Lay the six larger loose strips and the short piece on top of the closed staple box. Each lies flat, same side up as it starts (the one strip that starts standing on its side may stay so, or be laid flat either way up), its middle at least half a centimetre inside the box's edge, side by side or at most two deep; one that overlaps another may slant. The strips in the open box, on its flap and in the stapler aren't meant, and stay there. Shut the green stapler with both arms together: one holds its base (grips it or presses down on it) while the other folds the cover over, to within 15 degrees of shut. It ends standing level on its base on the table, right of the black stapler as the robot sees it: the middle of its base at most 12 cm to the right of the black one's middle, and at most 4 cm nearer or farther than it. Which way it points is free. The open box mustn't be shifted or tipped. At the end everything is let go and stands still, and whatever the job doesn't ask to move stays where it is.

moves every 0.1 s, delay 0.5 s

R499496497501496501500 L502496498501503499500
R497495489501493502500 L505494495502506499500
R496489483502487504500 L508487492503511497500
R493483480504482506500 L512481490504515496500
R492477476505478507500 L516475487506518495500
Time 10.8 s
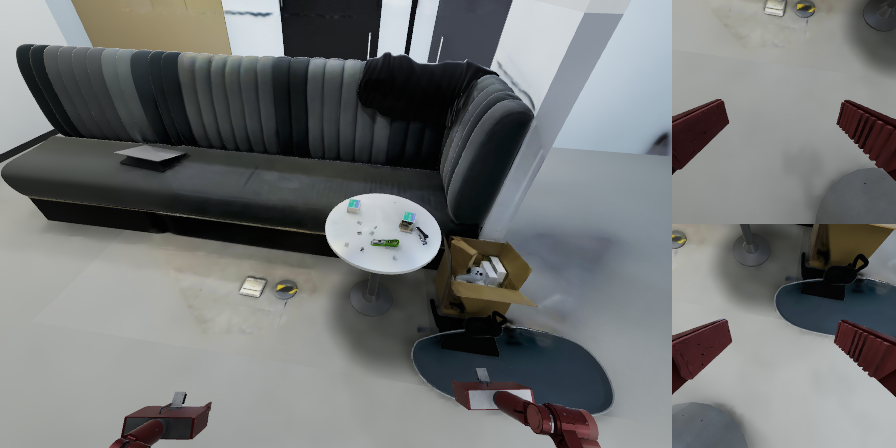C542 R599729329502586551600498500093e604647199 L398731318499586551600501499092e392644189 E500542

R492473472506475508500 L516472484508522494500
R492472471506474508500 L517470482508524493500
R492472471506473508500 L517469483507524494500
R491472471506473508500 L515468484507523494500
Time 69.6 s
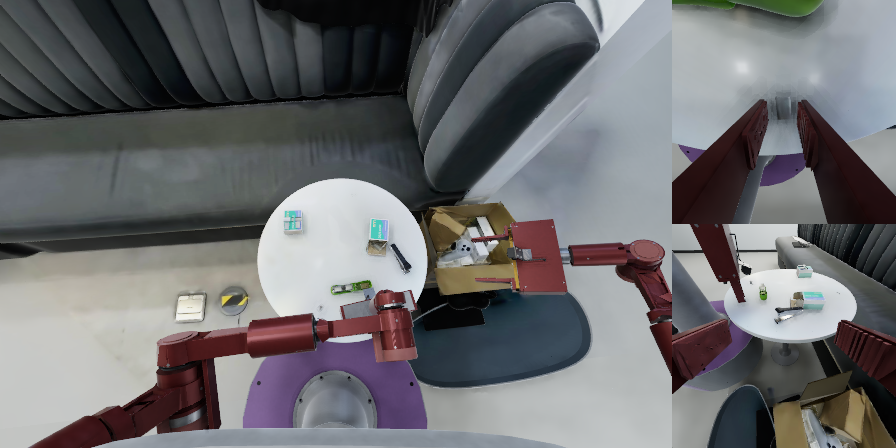C569 R578675297412547507508499600093e643624203 L516704266500600499598500522024e428632243 E500569

hold
hold
hold
hold
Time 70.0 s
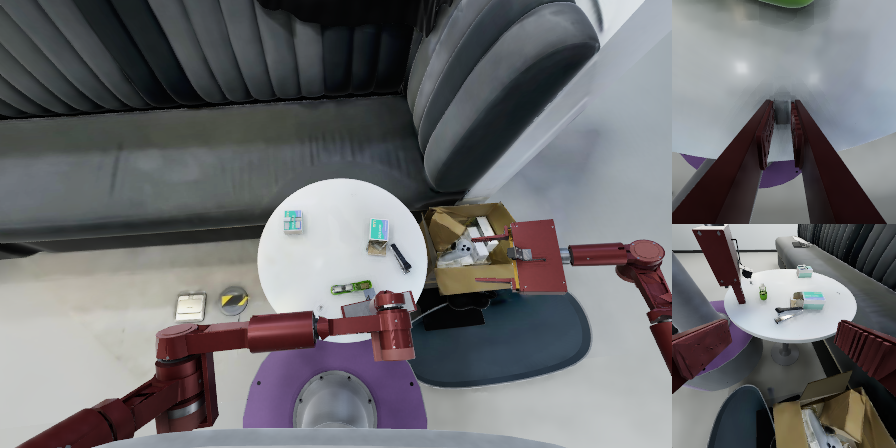C569 R578675297412547507508499600093e643624203 L516705267500600500598500522011e427632245 E500569

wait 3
L500493501
L499487501
L493480509
L488474517500501500500
L482468526500503500500e484494527
L478462530500503500500e482491531
L473470538500503500500
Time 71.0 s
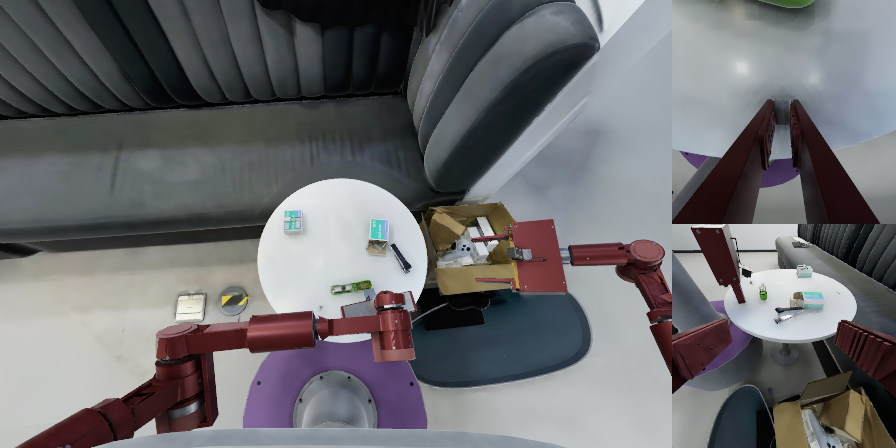C569 R578675297412547507508499600093e643624203 L515702268500600500598500522011e426631248 E500569

L470479543500503500500
L467489545501502500500
L465497547501503500500
L466500547500503500500
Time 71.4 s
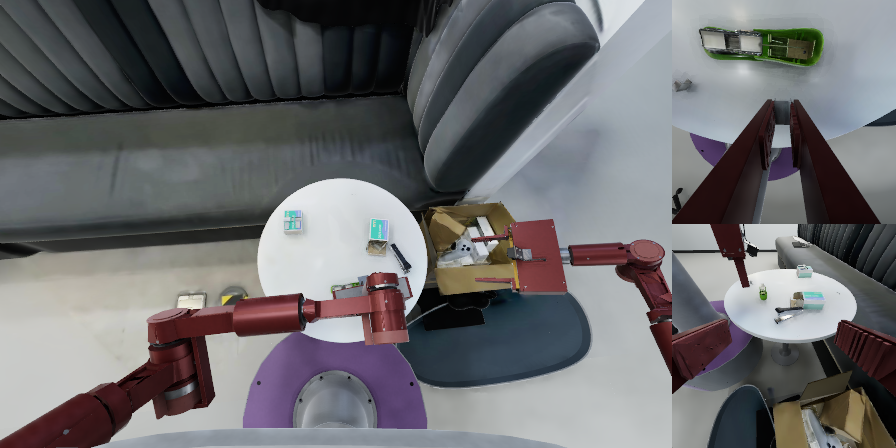C569 R578675297412547507508499600093e643624203 L507688279500600499598500518011e420629256 E500569

L465500548500502500500
L465500548500503500500
L465500547
L466500547500502500500
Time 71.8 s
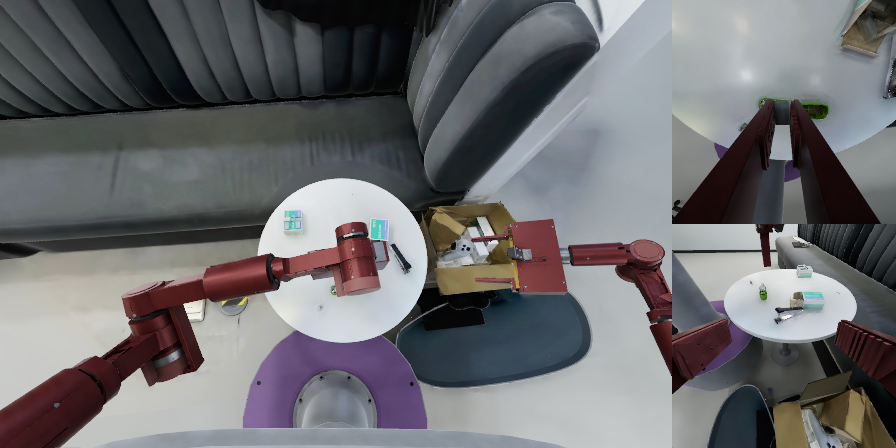C569 R578675297412547507508499600093e643624203 L495684295500600500599500513011e412626264 E500569

L466502547500503500500
L469503542501503500500
L472504537
L481508525500501500500
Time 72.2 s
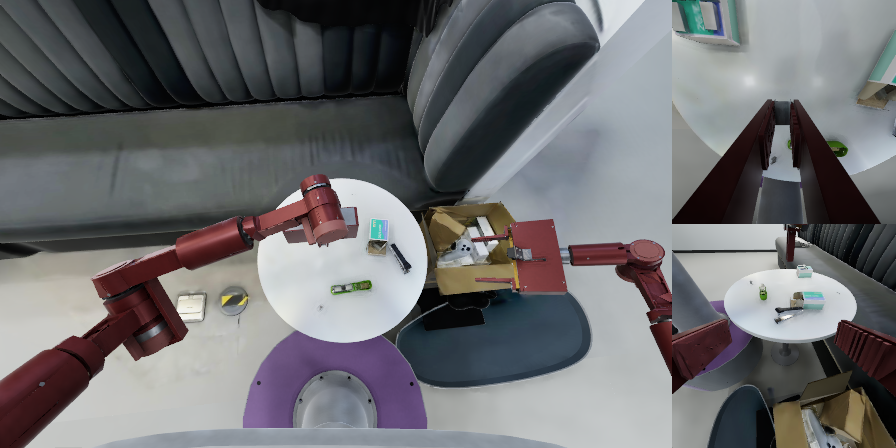C569 R578675297412547507508499600093e643624203 L479684318500600499600500508011e401622273 E500569

L488512515
L495512507
L499510501
L499508500
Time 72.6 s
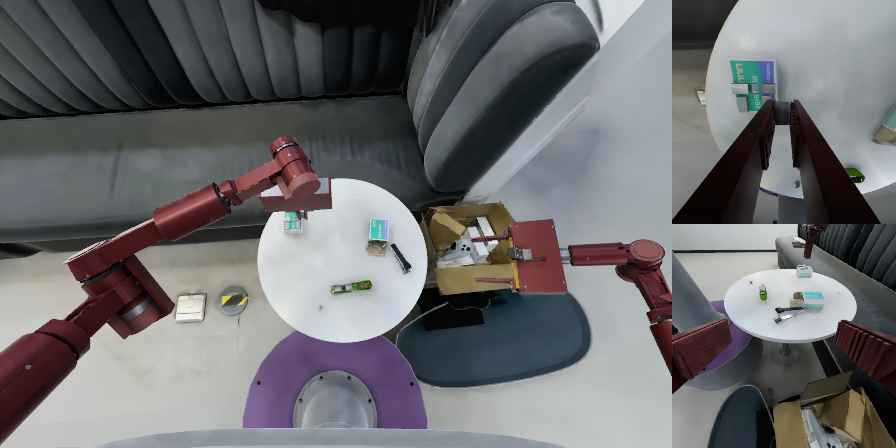C569 R578675297412547507508499600093e643624203 L466686335500600500600500505011e396618278 E500569

L500507500
L500504500e505503497
Le504503497
hold
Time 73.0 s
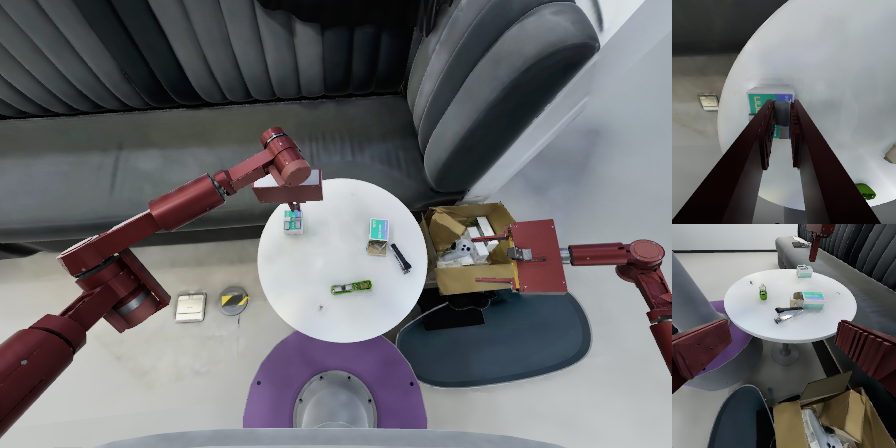C569 R578675297412547507508499600093e643624203 L464690338501600500600499505011e395617279 E500569

hold
hold
L500504498
L499508497
